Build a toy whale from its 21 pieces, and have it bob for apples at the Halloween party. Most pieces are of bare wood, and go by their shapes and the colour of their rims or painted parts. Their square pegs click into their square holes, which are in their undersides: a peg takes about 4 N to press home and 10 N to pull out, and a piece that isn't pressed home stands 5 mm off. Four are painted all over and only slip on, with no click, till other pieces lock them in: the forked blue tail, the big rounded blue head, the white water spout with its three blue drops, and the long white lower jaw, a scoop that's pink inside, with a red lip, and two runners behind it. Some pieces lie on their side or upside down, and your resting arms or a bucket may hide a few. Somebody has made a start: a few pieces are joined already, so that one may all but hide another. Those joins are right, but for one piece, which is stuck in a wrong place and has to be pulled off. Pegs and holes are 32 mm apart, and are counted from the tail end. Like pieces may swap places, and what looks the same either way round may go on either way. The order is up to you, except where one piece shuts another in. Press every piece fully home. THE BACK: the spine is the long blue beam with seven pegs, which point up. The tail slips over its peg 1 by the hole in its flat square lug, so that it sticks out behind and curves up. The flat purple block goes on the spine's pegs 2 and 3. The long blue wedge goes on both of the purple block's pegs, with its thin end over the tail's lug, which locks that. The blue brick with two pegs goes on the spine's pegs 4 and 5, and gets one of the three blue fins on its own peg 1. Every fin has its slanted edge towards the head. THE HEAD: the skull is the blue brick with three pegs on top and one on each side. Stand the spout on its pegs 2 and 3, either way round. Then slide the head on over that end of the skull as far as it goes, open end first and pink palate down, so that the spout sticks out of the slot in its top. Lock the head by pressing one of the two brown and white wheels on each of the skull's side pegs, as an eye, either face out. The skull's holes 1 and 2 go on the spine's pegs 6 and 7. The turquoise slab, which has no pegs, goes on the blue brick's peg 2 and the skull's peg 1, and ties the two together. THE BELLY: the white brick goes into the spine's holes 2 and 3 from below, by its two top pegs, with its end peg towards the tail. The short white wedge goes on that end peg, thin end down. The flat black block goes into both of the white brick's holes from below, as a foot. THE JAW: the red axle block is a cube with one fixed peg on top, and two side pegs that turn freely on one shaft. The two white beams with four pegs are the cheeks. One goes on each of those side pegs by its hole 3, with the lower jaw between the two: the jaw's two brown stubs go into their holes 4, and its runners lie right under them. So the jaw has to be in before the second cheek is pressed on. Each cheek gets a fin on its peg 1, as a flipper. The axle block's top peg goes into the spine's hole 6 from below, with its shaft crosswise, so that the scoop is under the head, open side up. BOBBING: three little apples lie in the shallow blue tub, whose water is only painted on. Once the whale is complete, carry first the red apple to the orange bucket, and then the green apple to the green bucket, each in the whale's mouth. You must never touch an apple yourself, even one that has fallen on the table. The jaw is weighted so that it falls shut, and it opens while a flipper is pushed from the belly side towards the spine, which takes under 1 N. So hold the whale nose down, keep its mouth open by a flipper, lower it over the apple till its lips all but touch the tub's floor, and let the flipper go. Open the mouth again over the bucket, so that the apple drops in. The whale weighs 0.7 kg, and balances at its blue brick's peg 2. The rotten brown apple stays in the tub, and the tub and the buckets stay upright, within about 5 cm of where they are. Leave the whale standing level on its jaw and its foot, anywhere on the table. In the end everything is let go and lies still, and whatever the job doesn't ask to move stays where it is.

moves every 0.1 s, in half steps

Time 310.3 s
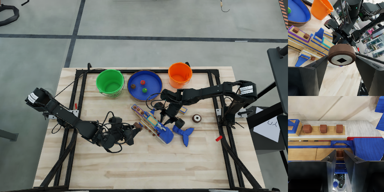C564 R517739316452571449574502433013 L484712309584537540553430453051

L524520493
L546538487
L561556482
L568572485
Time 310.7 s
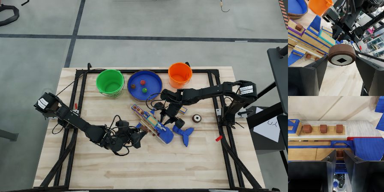C564 R517739316452571449574502433013 L493721306584537540553430453051

L567580488
L559580493
L544568495
L525542499
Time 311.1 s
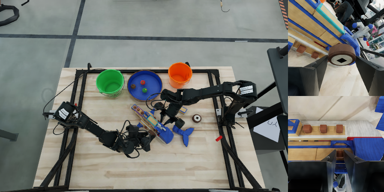C564 R517739316452571449574502433013 L503735305584537540553430453051

L511518498
L503504501
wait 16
L504500502
L508502509
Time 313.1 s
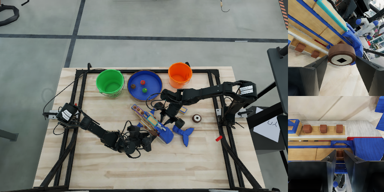C564 R517739316452571449574502433013 L504737306584537540553430453051

L511500510500502500490
L506500506
hold
hold
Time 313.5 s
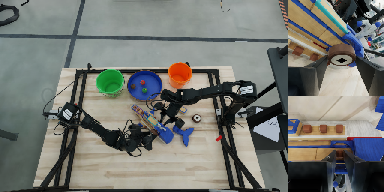C564 R517739316452571449574502433013 L505737307584537539553430452051

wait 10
L502500503
L505498504
L506500506
L508498505
L507500508
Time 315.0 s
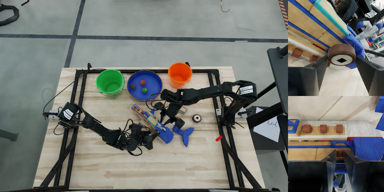C564 R517739316452571449574502433013 L506737308584537539553430452051

L509498507
L505500504
L503500505
L504498507
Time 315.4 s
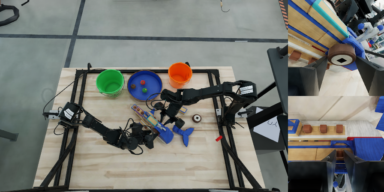C564 R517739317452571449574502433013 L507737309584537539553430452051

L504496511
L504496511500496500490
L506496510
L505496509
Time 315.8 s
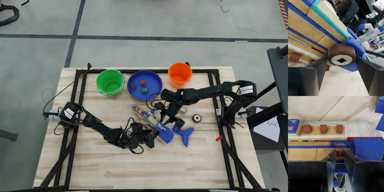C564 R517739317452572449574502433013 L507737310584538539554430452051

L504496511501498497490
L506494513
L507494515501496497490
L507494515
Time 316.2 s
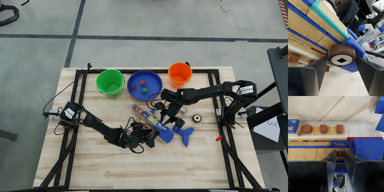C564 R517739317452572449574502433013 L508737310584537539553430452051

L500500500500500500490
L500500500
L501498506
L503496505
L501500502
L499500498
L498502497500502500490
L499502494
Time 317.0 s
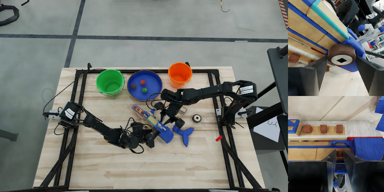C564 R517739317452572449574502433013 L508737310584537539553430452051

L498504492
L499502494
L500500496
hold
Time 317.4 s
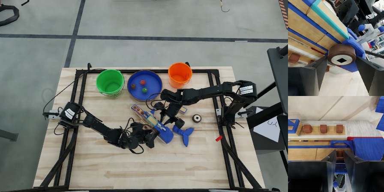C564 R516739317452572449574502433013 L507737310584537539553430452051

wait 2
L499502494499502503490
L497504490
L496502493
L498502497
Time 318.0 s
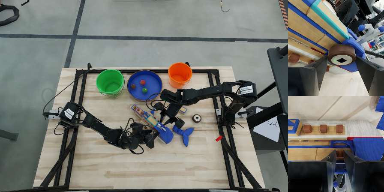C564 R516739316452571449574502433013 L507737309584537539553430453051

L498504497
L498504497
L498502497
L498502497
L498502497
L498502497
L500500500
L500500504
L500500504500500500490
L502498508
L503498510502498499490
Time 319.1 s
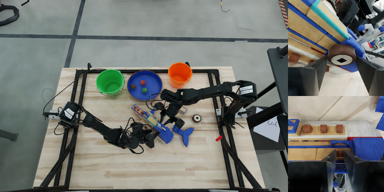C564 R516739316452571449574502433013 L508737310584538539553430452051

L502500508
L502500503
hold
L500498504
L500500504
L500500504
hold
R501502497500500500519
